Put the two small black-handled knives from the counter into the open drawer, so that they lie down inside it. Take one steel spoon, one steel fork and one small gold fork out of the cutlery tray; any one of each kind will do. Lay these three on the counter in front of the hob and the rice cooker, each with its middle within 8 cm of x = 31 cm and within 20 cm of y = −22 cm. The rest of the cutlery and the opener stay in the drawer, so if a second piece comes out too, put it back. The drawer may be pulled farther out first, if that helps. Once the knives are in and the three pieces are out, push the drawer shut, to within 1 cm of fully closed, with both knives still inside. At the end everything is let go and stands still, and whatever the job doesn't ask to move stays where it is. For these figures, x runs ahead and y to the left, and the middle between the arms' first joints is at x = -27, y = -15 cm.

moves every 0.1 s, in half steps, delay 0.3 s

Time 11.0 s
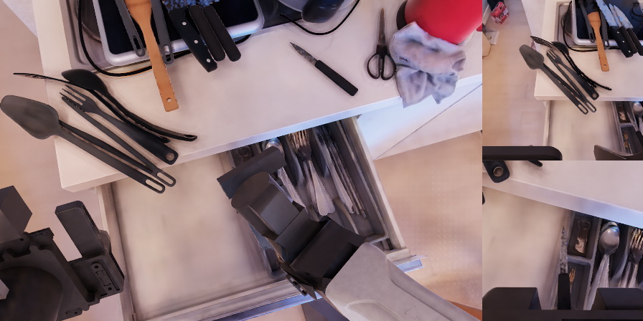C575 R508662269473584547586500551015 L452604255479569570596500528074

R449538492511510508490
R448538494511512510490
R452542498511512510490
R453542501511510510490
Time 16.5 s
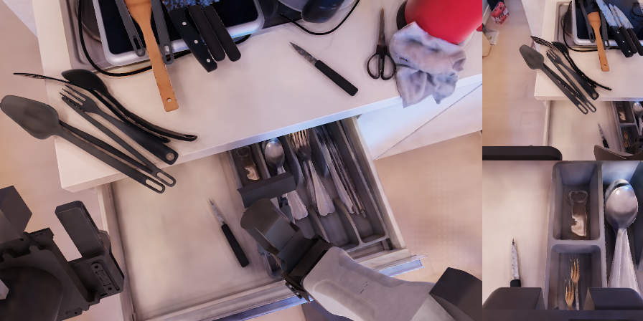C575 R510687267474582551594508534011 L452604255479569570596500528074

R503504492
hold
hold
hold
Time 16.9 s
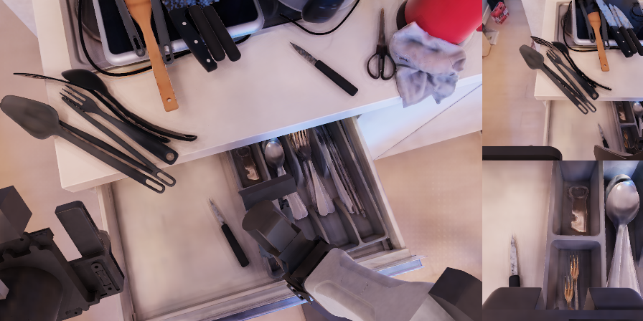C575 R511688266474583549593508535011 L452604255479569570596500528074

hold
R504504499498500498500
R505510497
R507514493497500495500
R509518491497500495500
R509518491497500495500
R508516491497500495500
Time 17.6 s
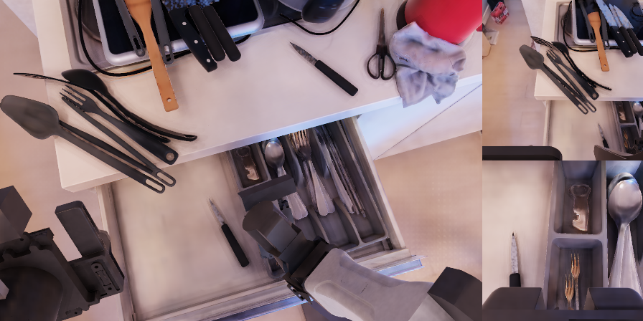C575 R511688265474583549593508536011 L452604255479569570596500528074

R505512493
R505510495496500497500
R505510495
R505512493497500495500
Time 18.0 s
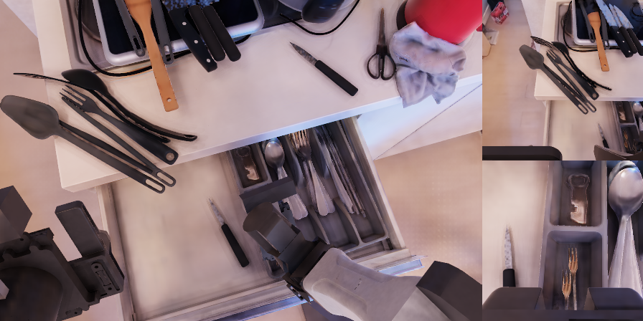C575 R512691264476585547593507536011 L452604255479569570596500528074

R507514493
R507514493
R507512493497500495500
R500500500500500500500
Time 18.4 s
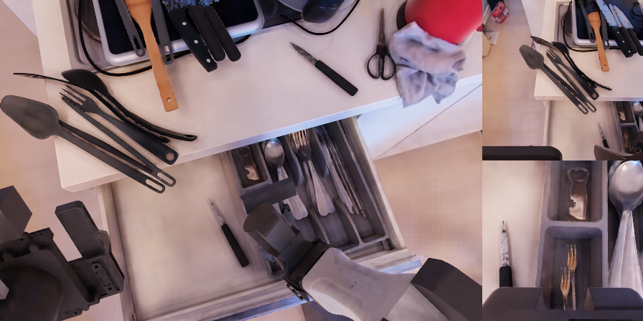C575 R513692263477586546593506536011 L452604255479569570596500528074

hold
R500498498
R500496498
R502496498
R502494498
R502492498
R503490496
R503488496
R503488496
R503488496500500500489
R502486498500500500489
R500486498
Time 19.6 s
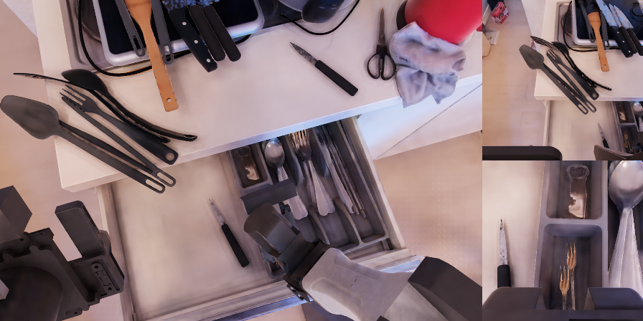C575 R513693263477586546593506536011 L452604255479569570596500528074

R498486502
R495488503
R498494502
R498490502
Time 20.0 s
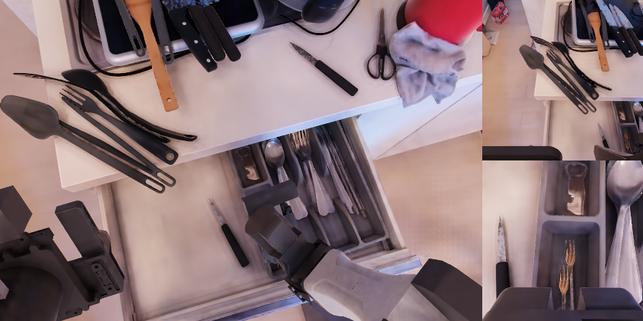C575 R514693263477586546593505536003 L452604255479569570596500528074

R498484502
R498470502
R497460504
R497446504
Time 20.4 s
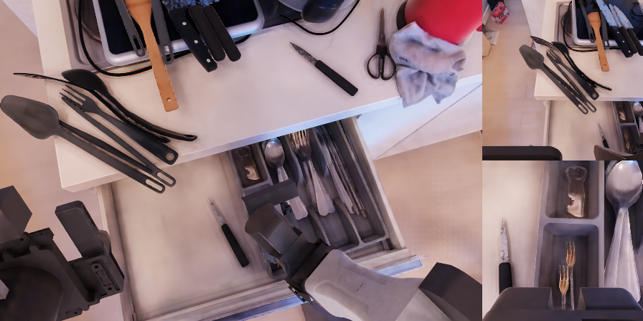C575 R514691263477586546593505536003 L452604255479569570596500528074

R497436504
R499446504
R497458506
R499480504
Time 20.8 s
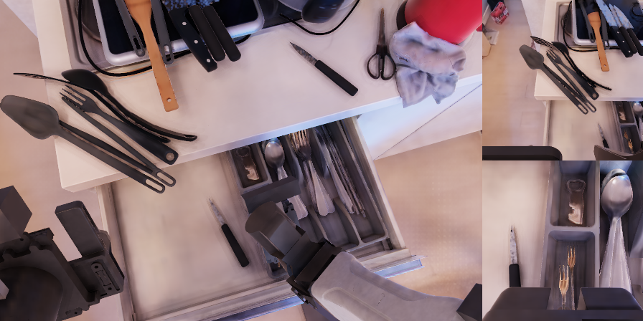C575 R514685263476585547593506536003 L452604255479569570596500528074

R502494500
hold
R497496506
R494496509
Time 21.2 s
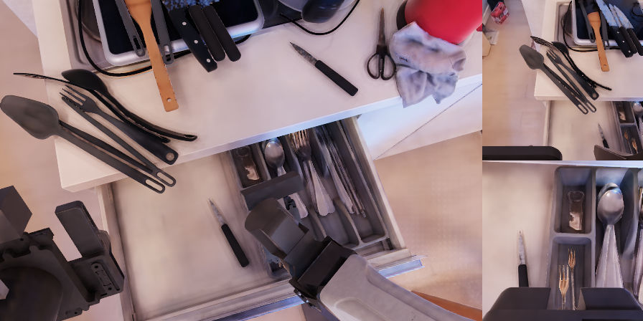C575 R513677263477585546593506536003 L452604255479569570596500528074

R492494511
R492494511
R494496509
R497500506
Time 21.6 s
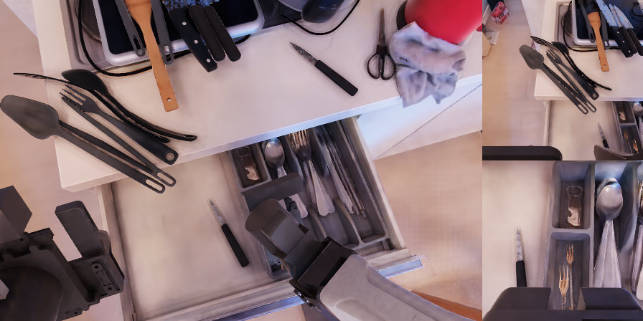C575 R514678262478586545593505536003 L452604255479569570596500528074

hold
hold
hold
R496492510500498500497
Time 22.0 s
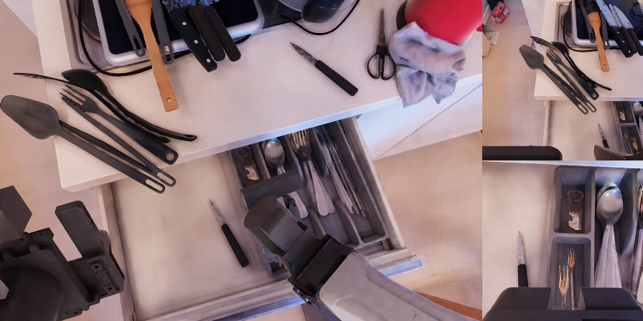C575 R513677264477586546593506536003 L452604255479569570596500528074

R495482517500496500497
R493466531500492500497
R492456537500488500497
R494450538500486498497
R494446538500484498497
R495444534498482498497
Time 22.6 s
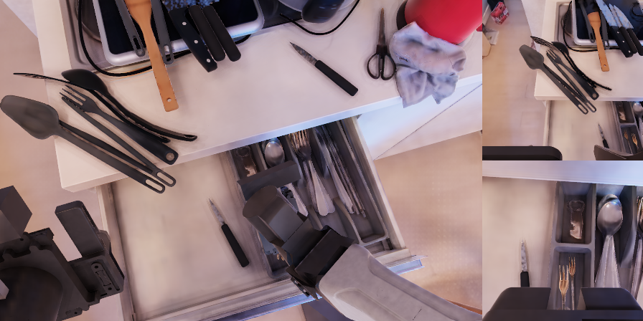C575 R512674268475585546592506538003 L452604255479569570596500528074

R495444532498482498497
R497446532496482497497
R497448530496482497497
R497450532496480497497
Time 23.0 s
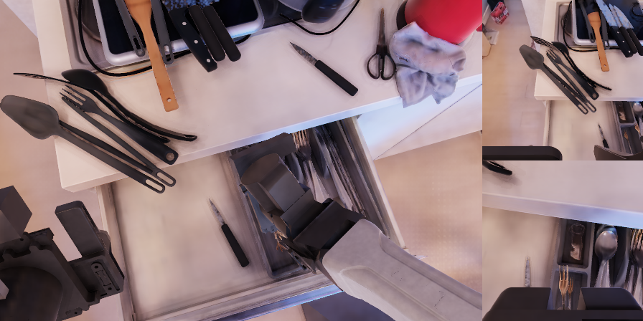C575 R509665277471584547590507543003 L452604255479569570596500528074

R497458532497480495497
R496472536495480495497
R496486538493480493497
R497508542491480492497
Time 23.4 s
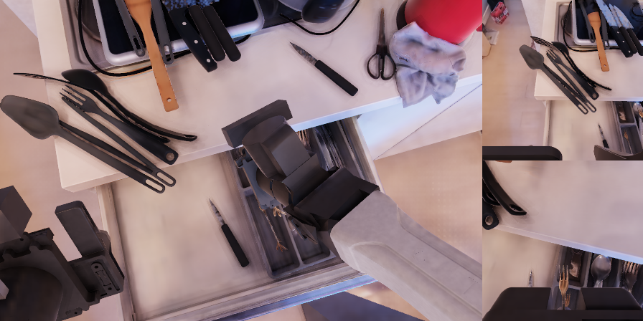C575 R507656284467582546587507549003 L452604255479569570596500528074

R499522542489480490497
R499530544489482492497
R497532546491482492497
R496530548491482494497
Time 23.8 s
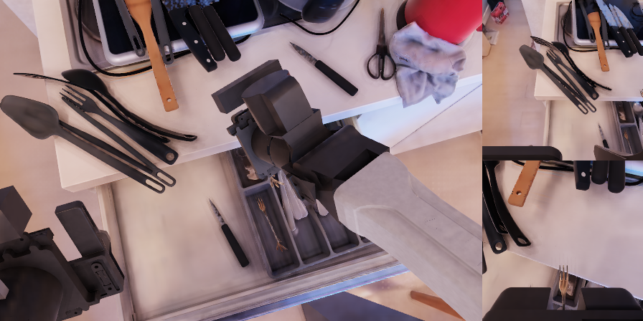C575 R504647296461580546582507557003 L452604255479569570596500528074

R494530550493482495497
R494530550493482495497
R492532547493480495497
R493534543491482494497
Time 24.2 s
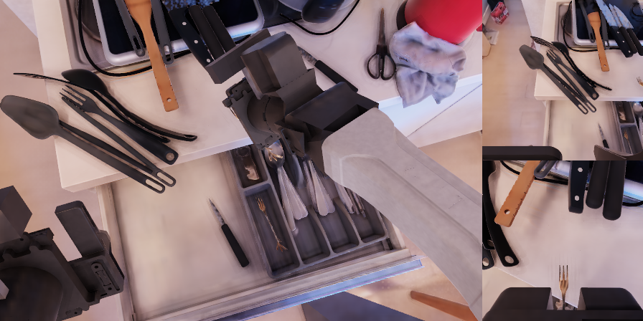C575 R503648306459581543578506562003 L452604255479569570596500528074

R497538534491482494497
R498540522489484494497
R502544511487488494497
R501546504487492494497
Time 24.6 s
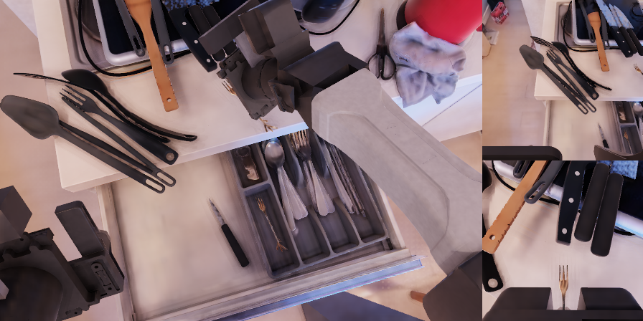C575 R500648319455579541572505569003 L452604255479569570596500528074

R502546500489494494497
R503544496489496494497
R503544496490496496497
R502544498490498496497
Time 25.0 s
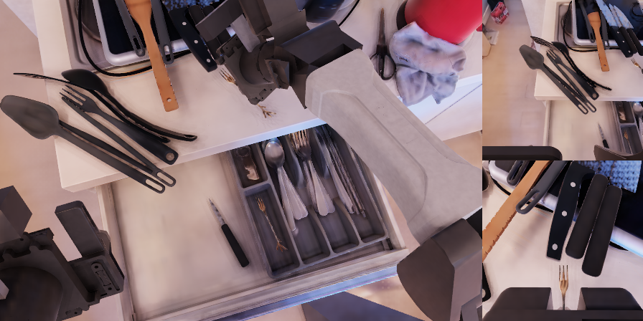C575 R500649324453579539569505572003 L452604255479569570596500528074

R502546500490498496497
R500544500490500496497
R503540494490500496497
R504536488490500496497
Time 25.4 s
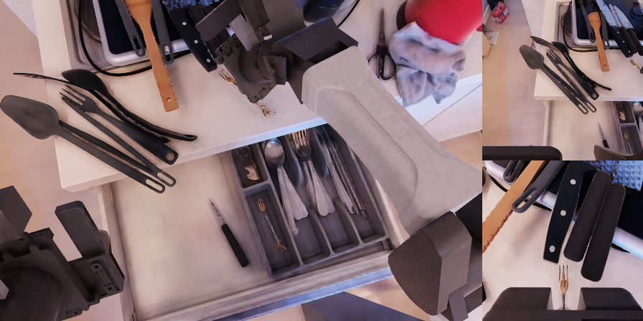C575 R500651326453580537568506573003 L452604255479569570596500528074

R504532488492500497514
R504532490492500497507
R504532490492500497516
R504532490492500497505
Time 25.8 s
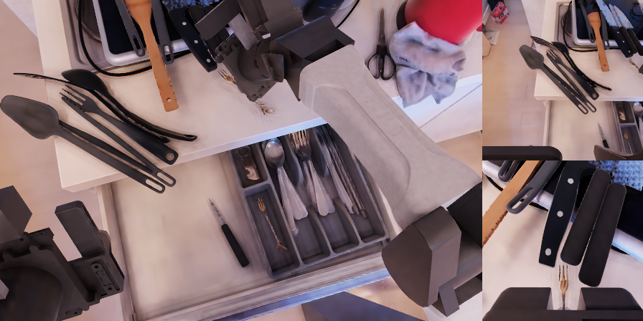C575 R499652327453580537568506573003 L452604255479569570596500528074

R504528490492500497508
R503518492
R501506496
hold
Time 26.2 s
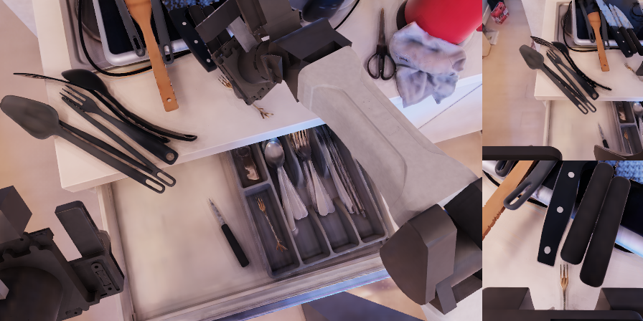C575 R499655326454581535568507573021 L452604255479569570596500528074

R498494502
R498494502
R497494504
R497494504
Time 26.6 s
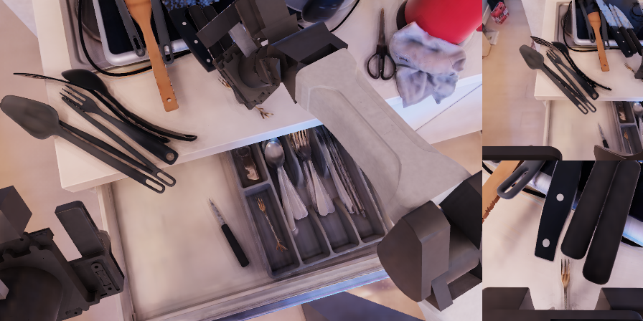C575 R500657325455583533568508573021 L452604255479569570596500528074

R498494502
R498496502
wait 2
R500486500
R500474500
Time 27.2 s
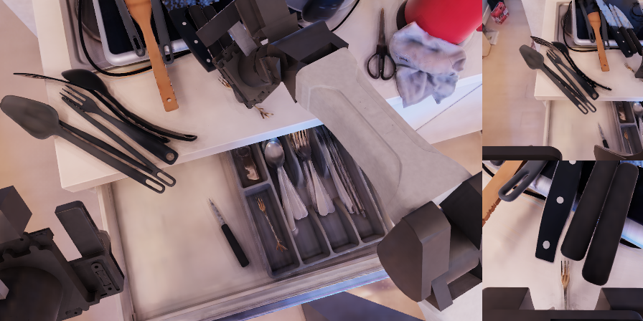C575 R500656325454582533568508573021 L452604255479569570596500528074

R512456504
R523446508502500500500
R547464510502500498500
R567482513503500496500
R577488512
R574474520510498500500
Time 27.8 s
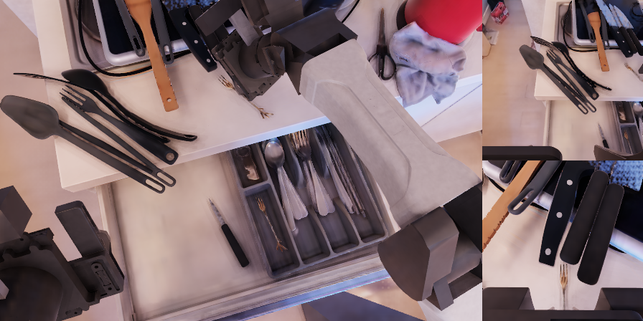C575 R500650327453581535568507573021 L452604255479569570596500528074

R567460525516498503500
R560450530520496503500
R555448535522494504504
R555452537522494504500
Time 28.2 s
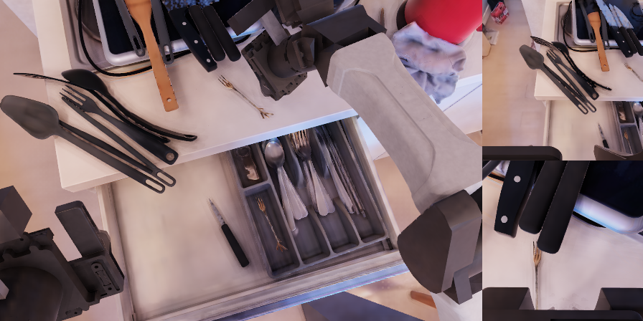C575 R512655328457584532570508571021 L452604255479569570596500528074

R560460532520496503505
R562464528518496503500
R562464528518496503500
R556462529518496501500
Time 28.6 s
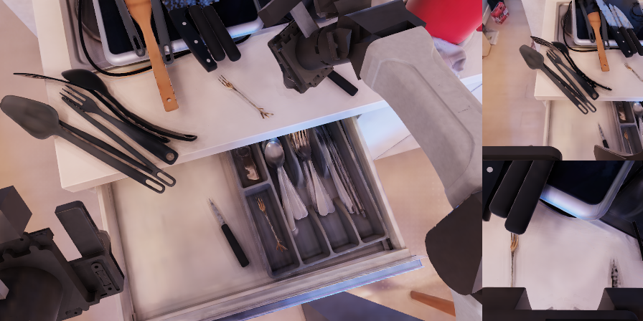C575 R524653332457583536570505571024 L452604255479569570596500528074

R539458524518494501500
R529460521518494501505
R524462516516494503505
R522464514514494502500
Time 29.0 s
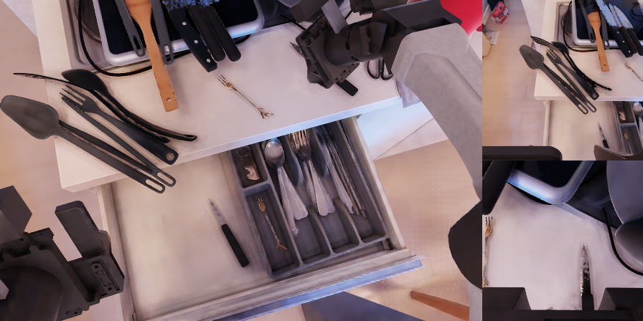C575 R533654335457582538570504571025 L452604255479569570596500528074

R522466516514496502500
R522466516514498500500
R516472513514498500500
R511476510512498500500
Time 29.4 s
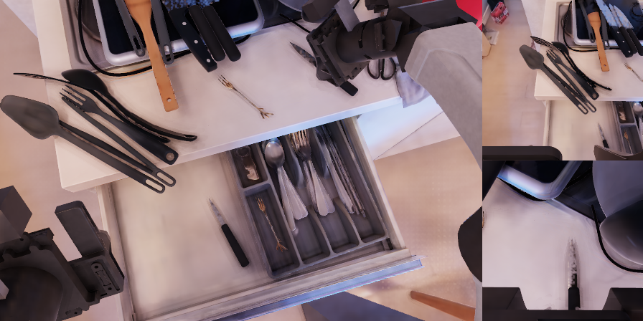C575 R538654337456581539569503572029 L452604255479569570596500528074

R507476509512496502500
R506474511512496502500
R504472511512498502500
R505472509510498502500
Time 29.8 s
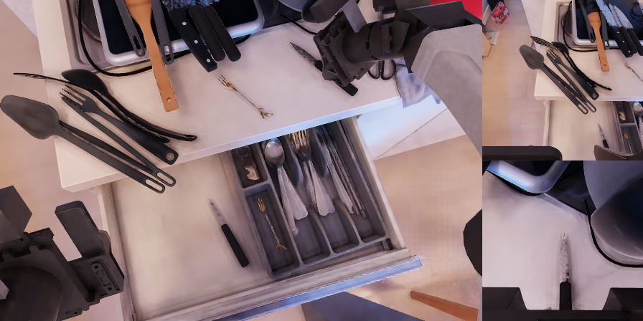C575 R541655337456580540570502572029 L452604255479569570596500528074

R503472507510498502500
R501470506510498500500
R501472504508498499500
R503470505508498499500
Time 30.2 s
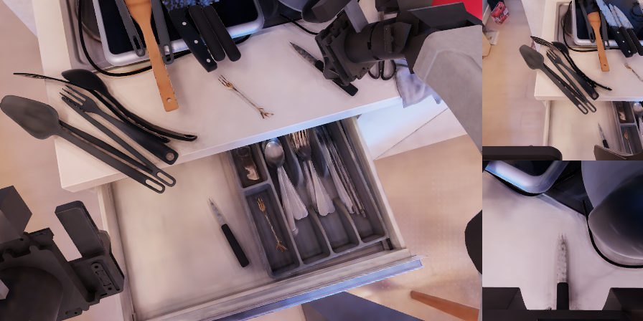C575 R542656338456580541569501572029 L452604255479569570596500528074

R501472504508500499500
R501474506508500501500
R501484504
R501496504
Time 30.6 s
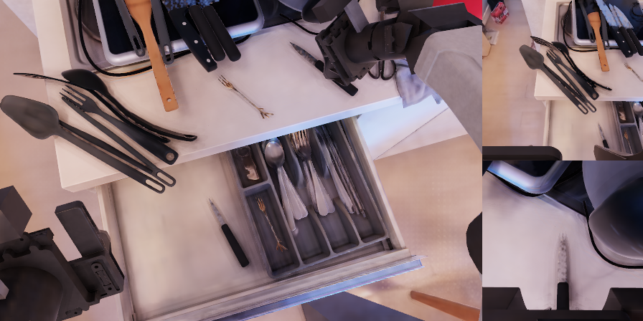C575 R542655338455579542569500573029 L452604255479569570596500528074

R502508498
R501510496
R501510496
R500506498
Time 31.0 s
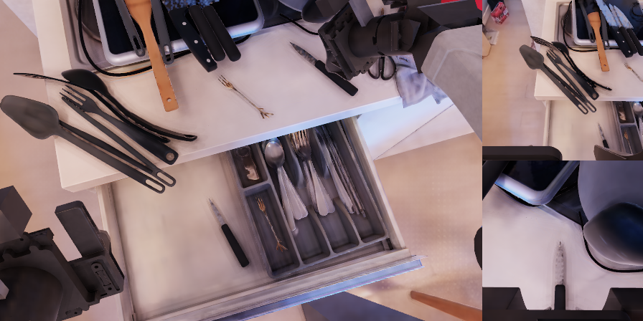C575 R542651339455577545569498573029 L452604255479569570596500528074

R500506498
R500506498
R500506498
R500506498
R500506498
R500506498
R500506498
R500506498
R500506498
R500506498
R500506498
R498510498496500499500
R499516496
R499520496
R497526495494500499500
R497530493492500499500
R497534493492498499500
R497534493492498499500
R495530493494498499500
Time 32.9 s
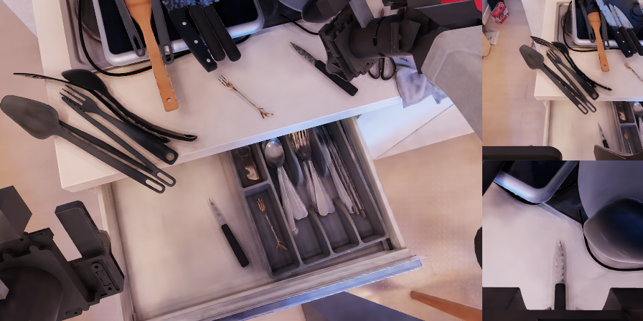C575 R542651339455577545569498573029 L452604255479569570596500528074

R497524495
R497524495494500499500
R497528495494500499500
R497532493494500499500
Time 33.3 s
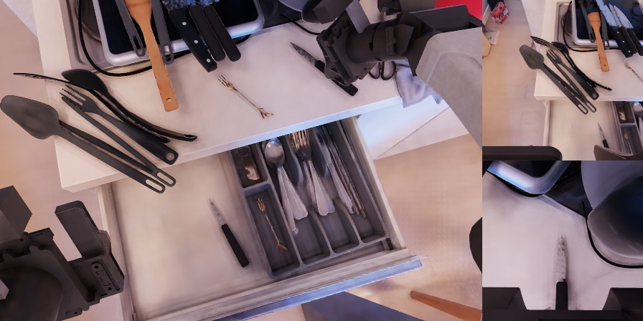C575 R542655338455579542569500573029 L452604255479569570596500528074

R497532493494500499500
R497530495494498499500
R497532495494498499500
R497534493492500499500
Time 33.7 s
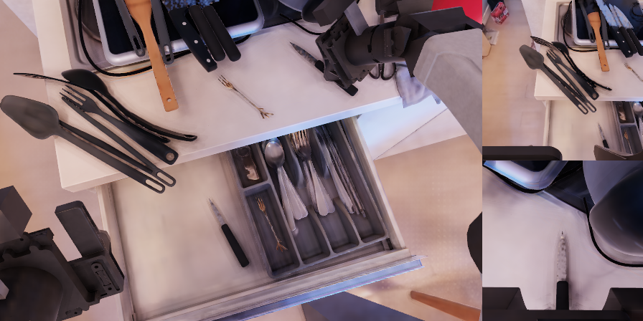C575 R542657338456580541569501573029 L452604255479569570596500528074

R497538493492500499500
R500500500500500500500
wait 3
R500502500500500500471
R500502500500500500471
R500502500500500500484
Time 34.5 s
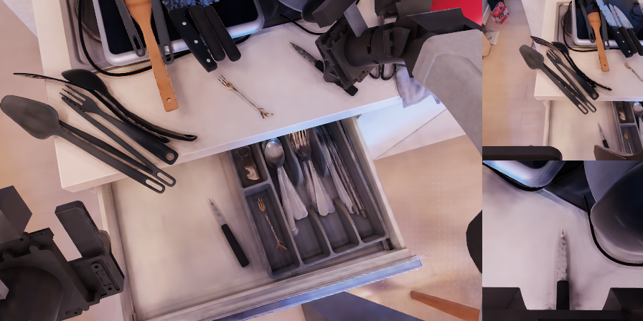C575 R542658338456580541569501573029 L452604255479569570596500528074

R500502500500500500487
R500502500500500500487
R500502500500500500487
hold
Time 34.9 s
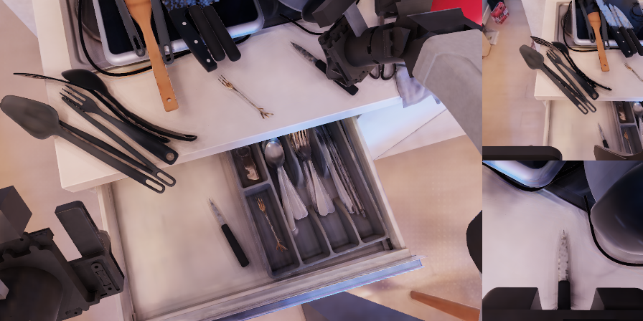C575 R542658338455580541569501573014 L452604255479569570596500528074

hold
R500490500
R500478500
R496462489
R491446480
R482444461500504500490
R475444443502506500490
R467446438504508501490
R458448449510508500490
R456452458514510500490
R462458461516512501490
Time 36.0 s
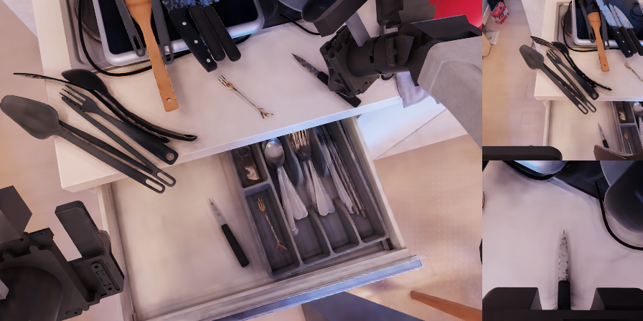C575 R542657329456582536569505572014 L452604255479569570596500528074

R466460462516514501490
R465458464518514501490
R465456466518514503490
R463456466518514503490
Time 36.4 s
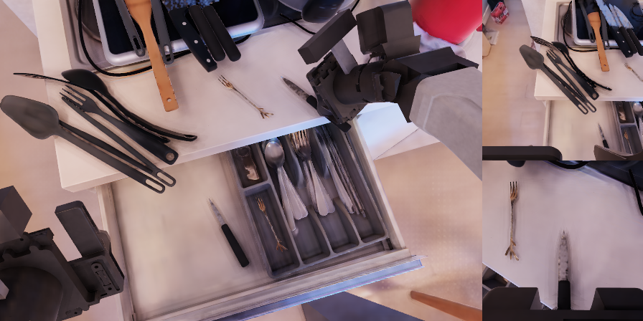C575 R537656318458583536570506571014 L452604255479569570596500528074

R463458466516514503490
R463460464516514503490
R464464462514514502490
R464466458514514504490
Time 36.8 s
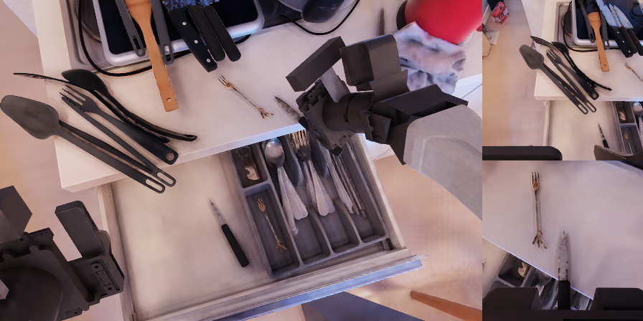C575 R532656306460583538573504568014 L452604255479569570596500528074

R462466459514514504490
R462466459514514504490
R460468461514516504490
R460472459514516504490
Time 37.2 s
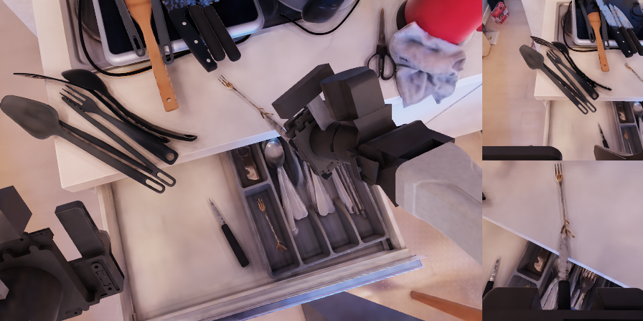C575 R527655297461583540575504566014 L452604255479569570596500528074

R458478461514516504490
R455484462512516504490
R450488470512516504490
R448492471511518506490
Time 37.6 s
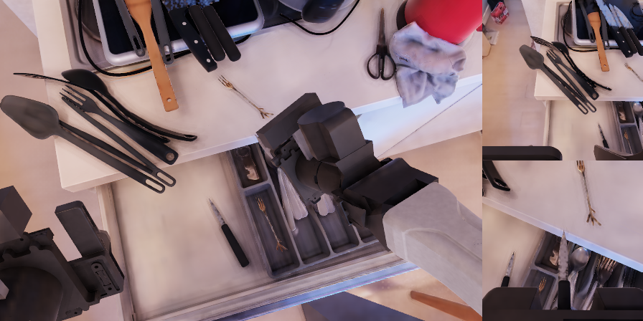C575 R521656285463583542577502563014 L452604255479569570596500528074

R447496475513518506490
R445502477511518506490
R444508483511518506490
R441516486511516506490
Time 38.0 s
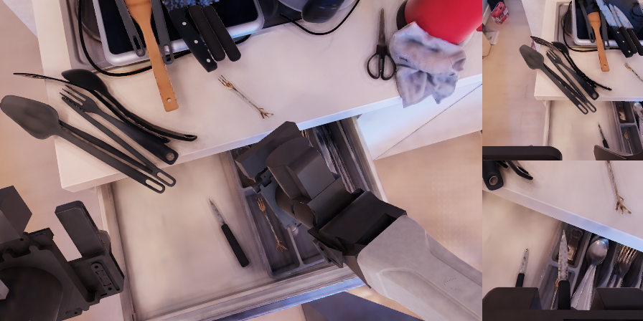C575 R515658277466584543579501561014 L452604255479569570596500528074

R444528483508516503490
R447534479506516501490
R445532479506516503490
R440526482507518505490
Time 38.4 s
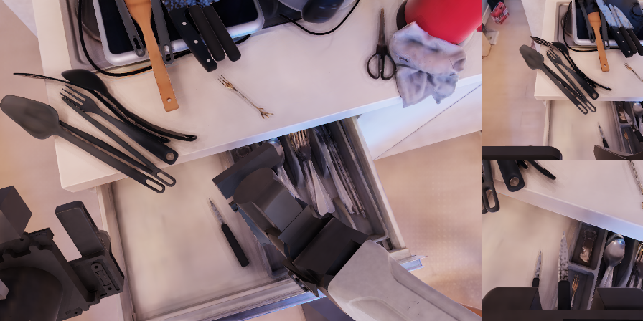C575 R507660272466582547582501558014 L452604255479569570596500528074

R435520487509518506490
R431516491511516508490
R426516494511516510490
R426518492511516510490
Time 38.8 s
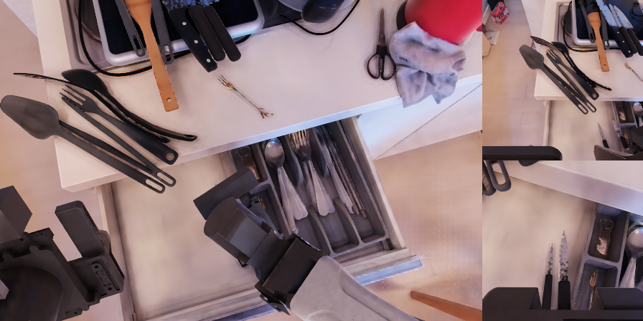C575 R500670264471584547584499554014 L452604255479569570596500528074

R432528493509516508490
R438534494509514508490
R449538500509512508490
R461536506509510508490
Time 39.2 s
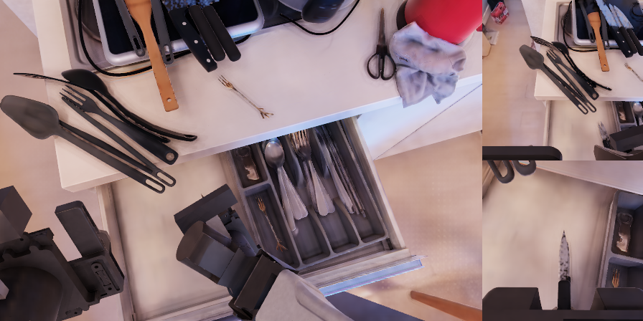C575 R493675260473583548586498551014 L452604255479569570596500528074

R464528510509508509490
R465518515511506510490
R463510514510504512490
R463506514510504512490
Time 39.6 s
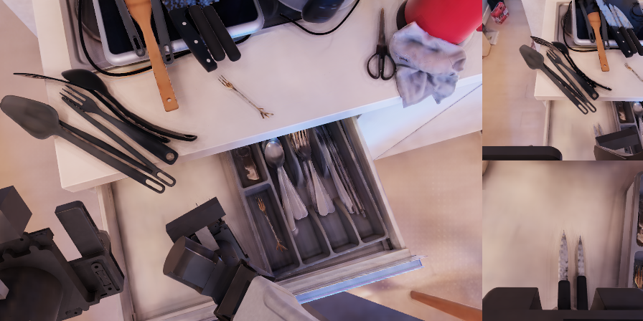C575 R489686256476584549588497548014 L452604255479569570596500528074

R466504513509504509490
R469504513507504507490
R472504512507502507490
R472504512507502507490
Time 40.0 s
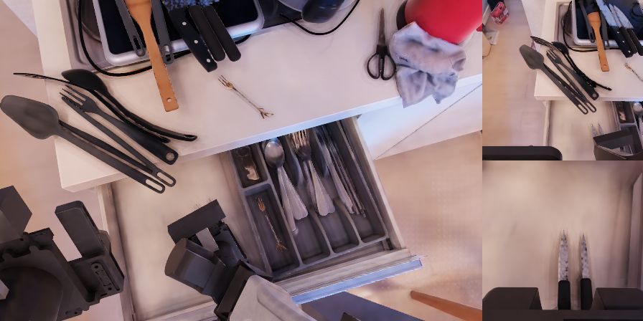C575 R488690257475583550588498547014 L452604255479569570596500528074

R474500512507502507490
R474496510507502507490
R474492510507502507490
R476492508507502505514
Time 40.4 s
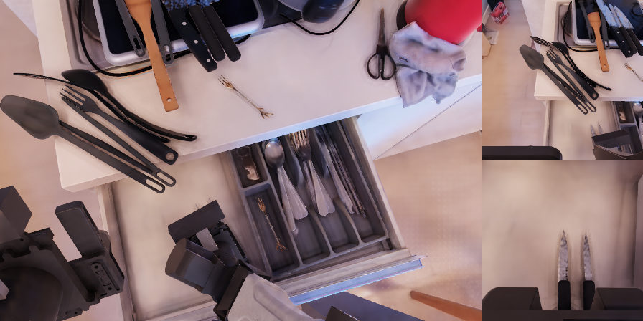C575 R487693257475583550588498547014 L452604255479569570596500528074

R478492509507502505500
R478492509505502505515
R481492507505502505500
R487494506
